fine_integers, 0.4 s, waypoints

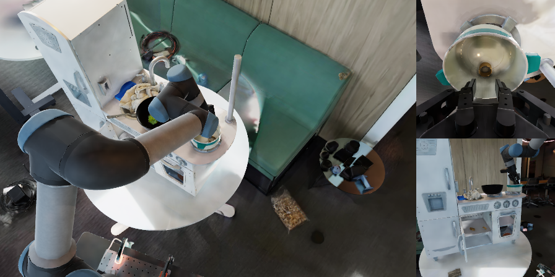R 660 -107 544, -5 -42 -91, 99 -12 0, 33. Camera 52 -321 1535, 49 18 -85, 35 -94 0
66011,-10719,54410,21057,18727,-4621,3289

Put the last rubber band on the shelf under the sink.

65851,-10628,50306,21467,18434,-4558,3298
